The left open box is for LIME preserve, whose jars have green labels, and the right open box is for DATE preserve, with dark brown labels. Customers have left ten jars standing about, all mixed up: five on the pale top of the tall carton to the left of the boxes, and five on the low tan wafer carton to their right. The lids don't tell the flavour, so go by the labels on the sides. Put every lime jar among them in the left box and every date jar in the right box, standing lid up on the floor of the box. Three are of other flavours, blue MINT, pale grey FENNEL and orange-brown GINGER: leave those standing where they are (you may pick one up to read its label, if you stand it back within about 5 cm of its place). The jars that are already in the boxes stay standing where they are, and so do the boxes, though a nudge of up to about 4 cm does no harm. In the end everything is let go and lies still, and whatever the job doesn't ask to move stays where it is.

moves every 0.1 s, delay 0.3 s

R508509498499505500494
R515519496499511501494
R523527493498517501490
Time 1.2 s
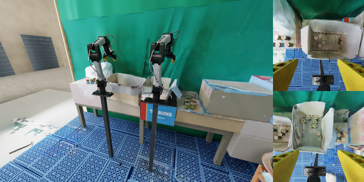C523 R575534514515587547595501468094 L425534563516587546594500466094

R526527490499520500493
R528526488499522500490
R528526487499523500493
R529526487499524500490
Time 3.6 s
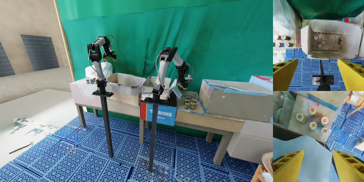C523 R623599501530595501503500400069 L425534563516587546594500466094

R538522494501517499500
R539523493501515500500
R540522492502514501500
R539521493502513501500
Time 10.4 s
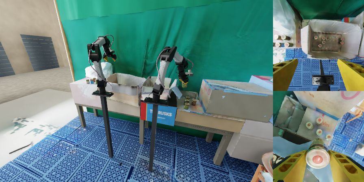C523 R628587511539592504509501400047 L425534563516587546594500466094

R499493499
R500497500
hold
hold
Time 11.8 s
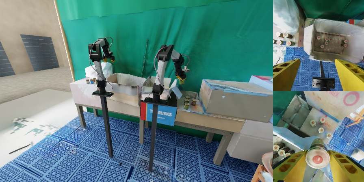C523 R619577514542590509524498403047 L419539569512588547597500475081

R464480524503481502490 L476521520498491500492
R463481524503482502490 L475522520498490500500
R462483525503482502490 L475522520498490500500
R463483527504482502490 L475522520498489500500
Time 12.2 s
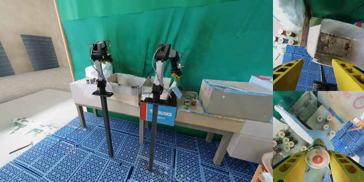C523 R607572518539591515542497409047 L411546576508588547599500484066

R462483527504482502490 L474522520498489500500
R462484527504483502490 L473522520498489500500
R462484528504483502490 L473522519498489500500
R461486528504483503490 L474523519498489500500
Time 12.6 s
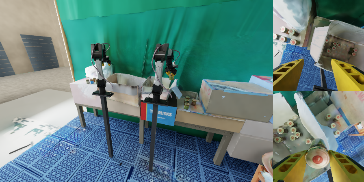C523 R594569524534592521559496419047 L404552583503589546600500493065

R461487528504483503490 L474523520498488500500
R461488528504484503490 L473523519498488499500
R460490527503484503490 L472522520498488499500
R460492528502484504490 L472519521499488500500
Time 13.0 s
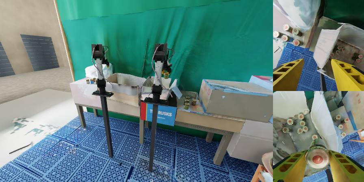C523 R581567531529592526573497432047 L396559590499589545600500503065

R460495528501484504490 L473515523500488500500
R459499529500483504490 L472511526501488501500
R458503528499483504490 L470508528503488501500
R458504528499483504490 L470508527503488501500
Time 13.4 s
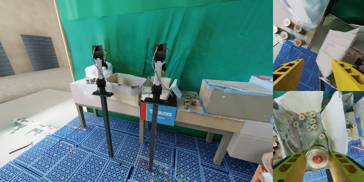C523 R568564538523591533584498446047 L389569595495591540599499514065

R458503528499483504490 L469509526502487501500
R457503528499483505490 L470510527502487501500
R457503528498483505490 L469510528502487501500
R457505527498483504490 L469511527502488501500
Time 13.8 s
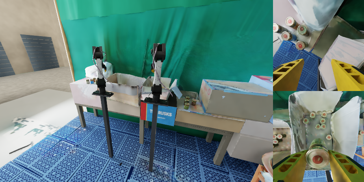C523 R555565544517592536593498462047 L381575601491592538597499524065

R456507527498482504490 L469511527502488501500
R456508526498482504490 L469510527502488501500
R456509526498481504490 L469510527503487501500
R455511525497481504490 L469511525502487501500
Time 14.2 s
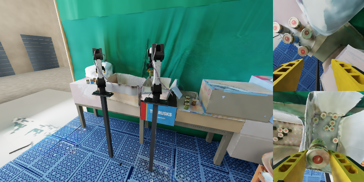C523 R543565551510592537598498479047 L374582608488593535594500534065

R455514524497480504490 L469512524501487501500
R455518523496480504490 L469513524501487501500
R457523521496479504490 L473513520501489501500
R459526520496479504490 L478513515501491501500
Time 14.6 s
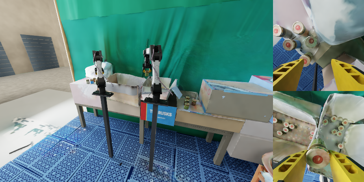C523 R530567558503593536600498498047 L366587616484593534590499544065

R461531518496478503490 L484510509501493501500
R462533517497478503490 L489509506501495501500
R465537514496478503490 L491504505502496502500
R468539512496478503490 L491500505502497502500
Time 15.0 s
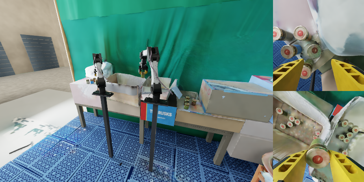C523 R518574563496595532598498518047 L360593622481593532586500551065

R471542511496479503490 L492501503501497501500
R473544509496479503490 L493501502
R474546505495480502490 L493501502
R476550502494480502490 L493501502
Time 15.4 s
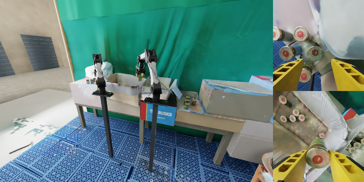C523 R510585566491596528592498538047 L359595623480593532585500553065

R478553500493480501490 L494500502
R480555498493481501490 L495498502
R481556497493482501490 L497497502
R482556496493482501490 L499498501
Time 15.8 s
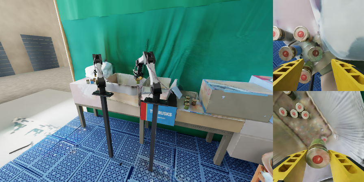C523 R504597569488596525584497555047 L358595623480593531584500554065

R482557494493482501490
R484558494493484502490
R485557495494486502490
R486556494494488502490
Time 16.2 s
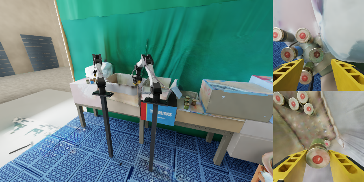C523 R500611569487597519573496568047 L357595623479592532583500555065

R488556494494490502490
R490554494495493503490
R491549495496495504490
R492541494495496504490
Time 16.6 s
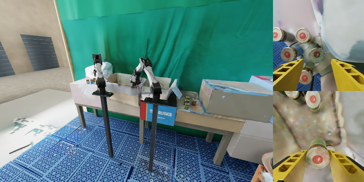C523 R498626569488598515564496577047 L357595623479592532583500555065

R494538491494497504490
R494536491494498504490
R493531493495498504490
R493528493496499504490
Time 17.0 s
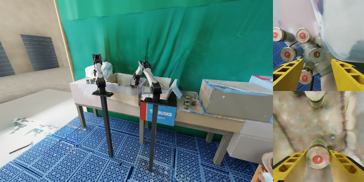C523 R497637569488598515560496580047 L357595623479592532583500555065

R493525495496499505490
R493524494496499504490
R493525492495499504490
R493525493495499504490
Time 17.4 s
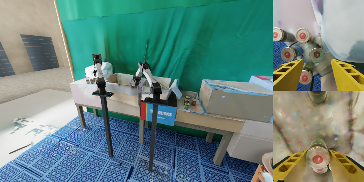C523 R497643569488598514559496580047 L357595623479592532583500555065

R493524493496499504490
R493520495496499505490
R493516495496499505490
R493516494496499504490
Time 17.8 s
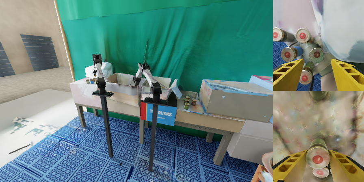C523 R497646569488598513559496580047 L357595623479592532583500555065

R493516494496499504490
R493516494496499504490
R494512495496499504490
R495505499498499503490
